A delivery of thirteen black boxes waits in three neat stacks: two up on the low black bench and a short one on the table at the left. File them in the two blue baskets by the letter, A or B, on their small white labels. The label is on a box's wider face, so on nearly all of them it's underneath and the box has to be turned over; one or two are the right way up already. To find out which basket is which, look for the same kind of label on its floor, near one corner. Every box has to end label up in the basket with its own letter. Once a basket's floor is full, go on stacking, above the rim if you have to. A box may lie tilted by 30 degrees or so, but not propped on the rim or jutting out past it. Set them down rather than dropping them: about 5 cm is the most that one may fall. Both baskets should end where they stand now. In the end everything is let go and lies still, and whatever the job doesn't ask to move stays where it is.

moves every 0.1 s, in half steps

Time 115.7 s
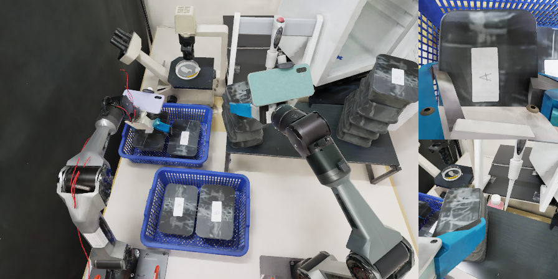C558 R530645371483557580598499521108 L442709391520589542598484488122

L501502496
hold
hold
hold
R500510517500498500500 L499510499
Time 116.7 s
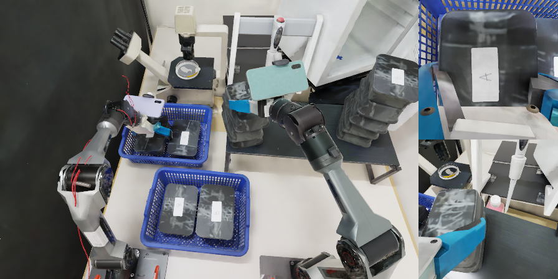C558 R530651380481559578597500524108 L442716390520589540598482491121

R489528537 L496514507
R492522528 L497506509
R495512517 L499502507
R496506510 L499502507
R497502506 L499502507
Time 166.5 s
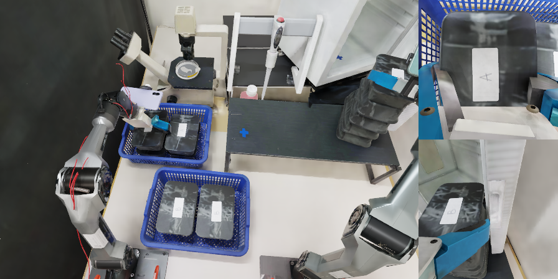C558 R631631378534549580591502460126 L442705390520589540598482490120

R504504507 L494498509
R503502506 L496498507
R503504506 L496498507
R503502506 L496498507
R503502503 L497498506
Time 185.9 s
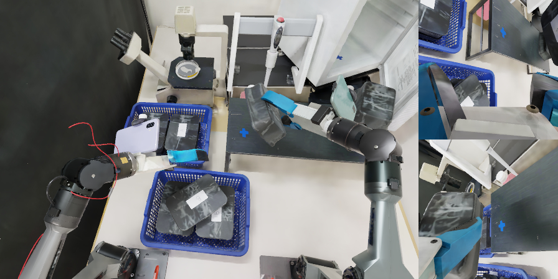C558 R543641364455547576563577490093 L483661333561560552572431495127

R354484449477494584490 L517424525474458432500
R357480443474494584490 L513424524471460432500
R365478441470494582490 L513424524470464431500
R374478438467494580490 L514424522470468428500
R403476450470496565490 L521430521472474434500
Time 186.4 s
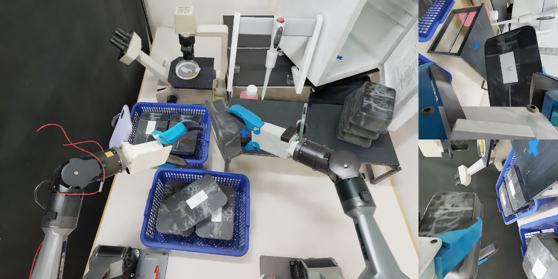C558 R509644349426531560515594470093 L485646339569540561528408528127

R429476464475498551490 L526434522475478437500
R463472483485502533490 L526452520484484456500
R487474496495506520490 L523466517491490472500
R500476500497506511490 L516480510497494486500
R503480500500506508490 L509486506497496492500
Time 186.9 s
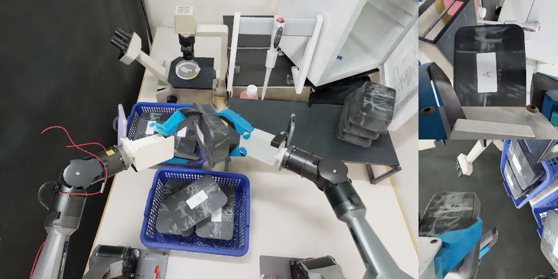C558 R502643346422524557501593462093 L489640342571530564505407537127

R503480500500504508490 L504490504497498494500
R501480499500504506490 L503492503
R500484500500504506490 L503494503
R500488500 L503492503
R500494500 L501494504
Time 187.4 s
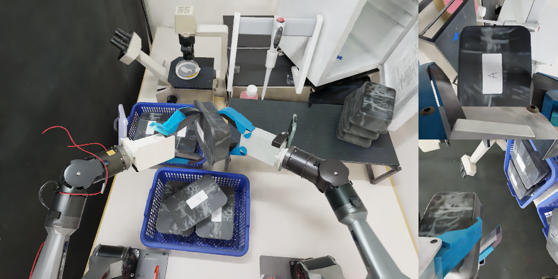C558 R503641346422522559498593462093 L490640341571529564504408538127

L500494503
L500494503
L500494503
hold
hold
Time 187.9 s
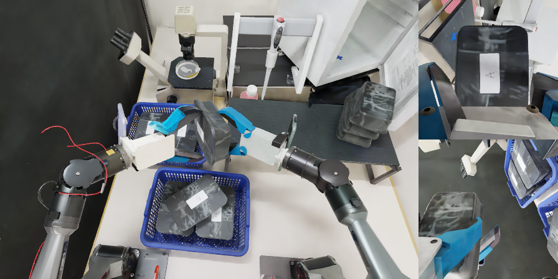C558 R503641346422522559497593462093 L490639342571528564503407537127

hold
hold
L506498503
L513496507501502499500
L521496510
L527500515503500500500
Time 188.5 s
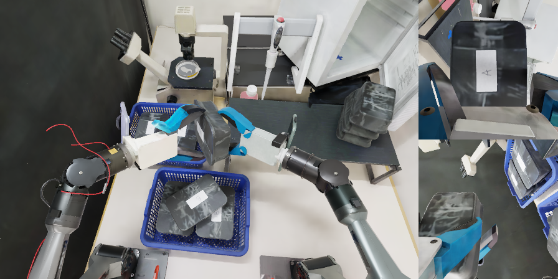C558 R503641346422522559497593462093 L492637342572527564503407536127

L530502518
L530504518
L524504515
L519504513
L510504510
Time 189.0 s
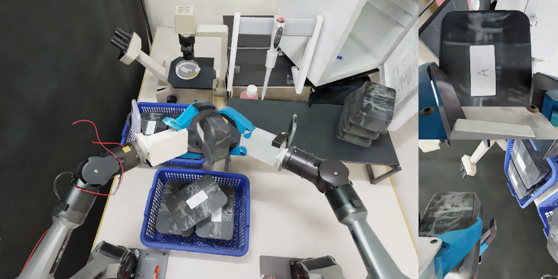C558 R503641346422522559497593462093 L498637344572526564503407536127

L504504507
L500504506
L499504504
L499502504
L499504504
L500504503
hold
L499502501500500500475
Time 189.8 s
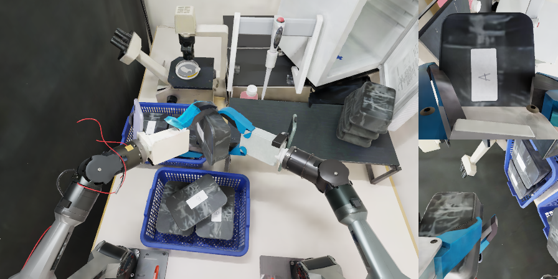C558 R503641346422522559497593462093 L498639345572528564503407536122

L500500500500502500475
L500500500500502500485
L501500499500502500485
L500500497500502500485
hold
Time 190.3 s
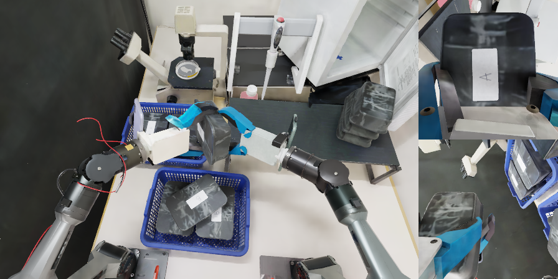C558 R503641346422522559497593462093 L499639345572528564504407536118

hold
hold
hold
R501500501500500500517
R501500501500500500517
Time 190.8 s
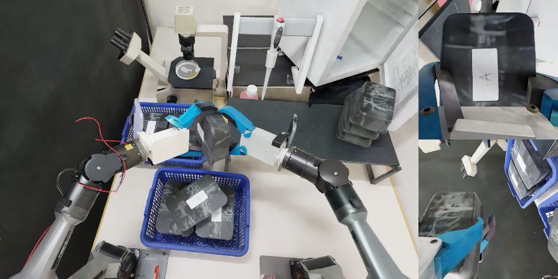C558 R503641346422521559497593462102 L499639345572528563504407536118

R500500500501500499511
hold
L500496503
L500496503
R514504503 L500496503
R530506504 L499496504
R541496484520492480500 L492498503509500508490
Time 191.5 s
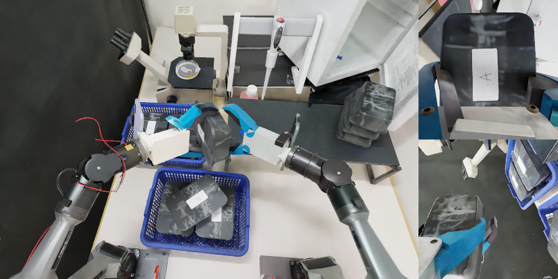C558 R506641347423521560497593463108 L499639345573528563505407536118

R546484461538486461500 L484500502517504520490
R531478440557478441500 L482504502537512545490
R513476432570476429500 L482510502553520569490
R501490436571474422500 L483514506564526583490
R498500445571474419500 L485516510567528588490
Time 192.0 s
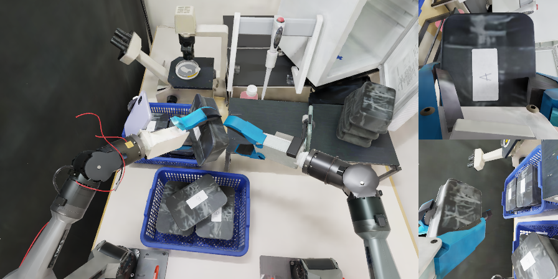C558 R510636337424527559533594500108 L496639346569533565535407510118

R492514456567470420500 L483518511567530591490
R490524468564468420500 L480516512566530593490
R486530478563466422500 L476516513563532596490
R483530486563464424500 L473514516563532596490
R483528495564462429500 L472512517562534597490
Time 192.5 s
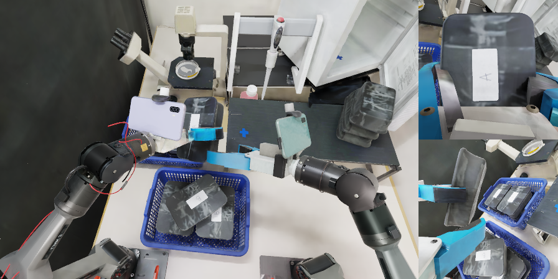C558 R506639326427543554569549554108 L493642348559545567580459457118

R484528499564460429500 L472510520560534598490
R486526500564458431500 L472506523559534600490
R487522502563458433500 L471502524559534600490
R490520504550466446500 L473500521547526583490
R494514506541474459500 L476498519537520565490
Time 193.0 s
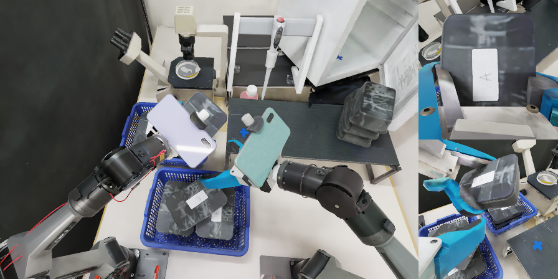C558 R502643322431552551557494582108 L489643351546553572571527435117

R499510510525486474500 L480496514523510539490
R502508513514494483500 L485494510514504522490
R502506513507498490500 L490496507507502513490
R500504511506500494500 L492496506506502508490
R500504511504500496500 L492496506506502508490
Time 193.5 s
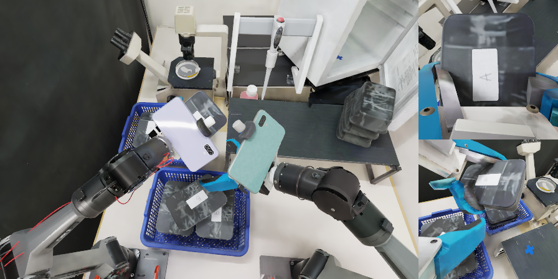C558 R502644322433554551552485584108 L488643352542553573565538435117

R502504513504500496500 L492496506506500508490
R500502511 L493498504504500507490
R499500507 L494498503
R500498506
R500496503
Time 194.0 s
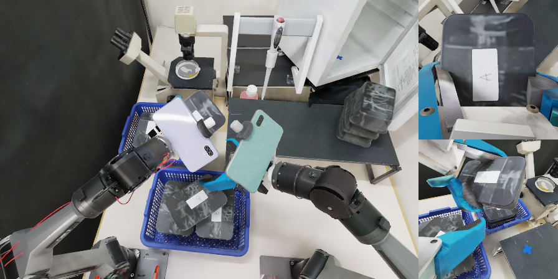C558 R502645323434555552552483584108 L487643352541553574564541435117

R499496501
R499496501
R499496501
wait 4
R521500510499508499500 L494512511494494497490
R543498522497514497500 L492522523489486497490
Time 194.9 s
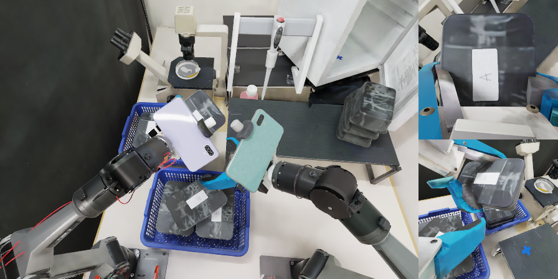C558 R502645324434554552552483584108 L487643353541553574564542435117

R588500544494530497500 L481548548477470492490
R622504558493544496500 L471570567467458488490
R642504561491550497500 L461590580463448483490
R648502558491554497500 L460600584460444481490
R653502558491556497500 L458602585462444479490
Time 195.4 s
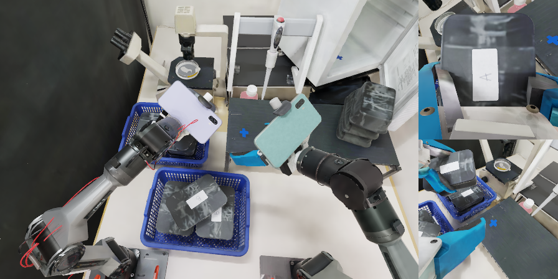C558 R528644339456557570576482562108 L481658369521567571584526451117

R652502554493556499500 L458602585462442476490
R653504552493556499500 L457598584464442473490
R655506554492556500500 L454596584467442471490
R656508552490556502500 L465594567471452475490
R657510551492554503500 L478592548476462479490
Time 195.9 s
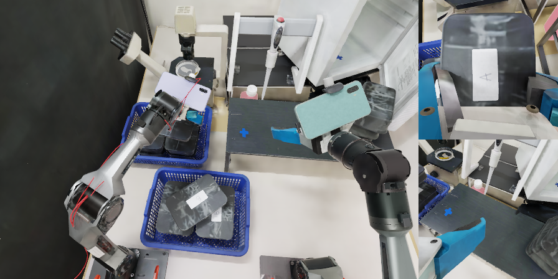C558 R561642352488558581595483527108 L472679387506580560598506482117

R656510547493552504500 L492566520483478486490
R656508544494550506500 L501540504489488489490
R653506544496548510500 L504514499494494492490
R653502547500546511500 L504502499499494493490
R655502548503544514500 L501498499500494494490
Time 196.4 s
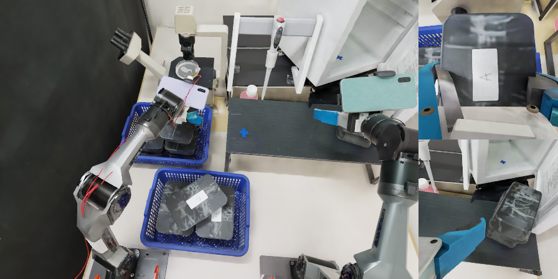C558 R595643362515560578599485492108 L472686388505583555599502487117

R655502548506542514500 L501498499500494494490
R655504545510540515500 L500498500500496494490
R650504544513540518500 L499498499500496494490
R622502536514532517500
R594502527511524514500
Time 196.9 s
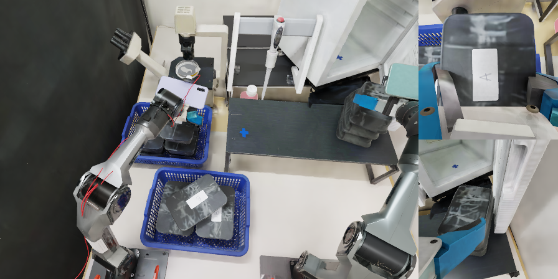C558 R626645371531558575594495465108 L472686388505583555599501489117

R547500515507512510500
R517496508506506508500
R500496503504502507500
R497496500504502504500
hold
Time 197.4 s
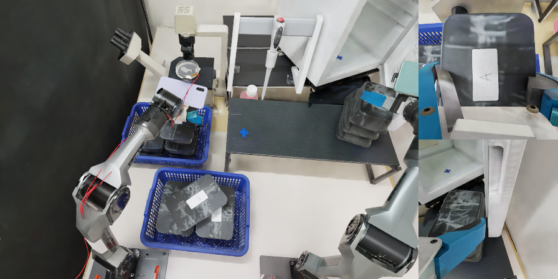C558 R630645373533557575592497462108 L472686388506583555599500490117

hold
R497502497
R497504497
R497502497
hold
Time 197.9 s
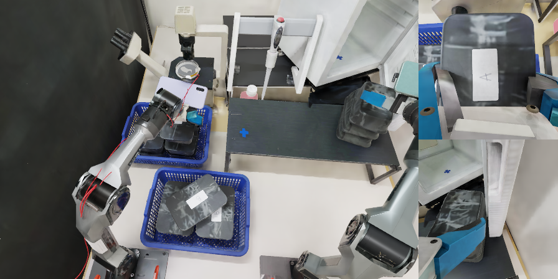C558 R630645373532557575592499461108 L472686388506583555599500490117

hold
R504508510499504501500 L501514501497500500490
R510522524497508503500 L504526501496500501490
R517536537497508503500 L504538501493500501490
R523544545496508501500 L506548500492500503490
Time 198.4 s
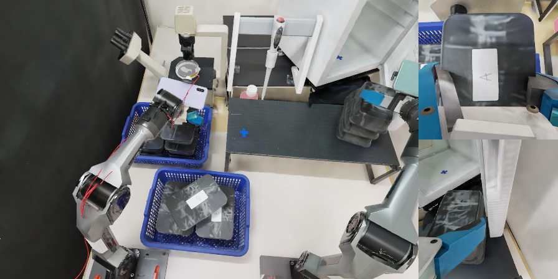C558 R631648376534558574590502457108 L472688388506584554599499490117

R523546545496506499500 L506548500490500502490
R522544544496506499500 L506544500492500503490
R517534534 L504530501
R513530527 L503520500
R509518517 L501514501
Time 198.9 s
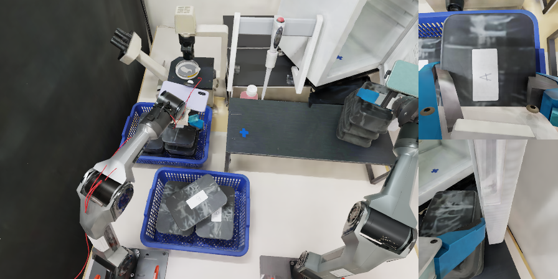C558 R635654382536559572589502454108 L473693388506585552599500490117

R506512511 L501514501
R501510507 L501512501
R500510506 L501512501
R500510506 L501510499
R503510506 L500506500
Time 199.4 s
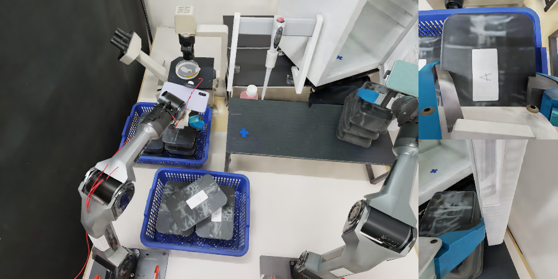C558 R635655383537559572589502454108 L473694388505586551599500490117

R501508504
R500504503
hold
hold
hold
hold
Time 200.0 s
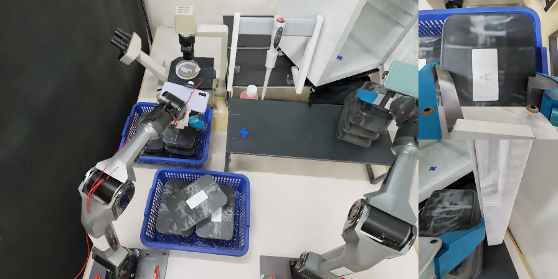C558 R635656383537560572589500454108 L473694388505586551599500490117

R500498500500500500470 L500500500500500500514
R500498500500500500470 L500500500500500500511
R500502500500500500482 L500500500500500500508
R499510496499500501486
R499508496499500501486
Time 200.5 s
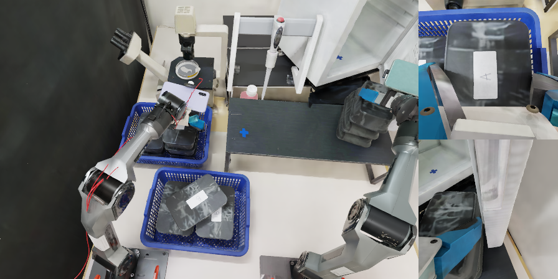C558 R635655384537558572589500454093 L473694388505586551599500490126

R497508497499500501486
R497508497
R497508497
R499506499
R499506499
R499506499
R499506499
R499506499
R499506499
R499506499
R499504499
R499506499
R499504499
R499504499
R499504499
R499504499
R499504499
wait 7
R499492499 L500496500
R499480499 L499490499
R459454493503498508490 L494470497501500499500
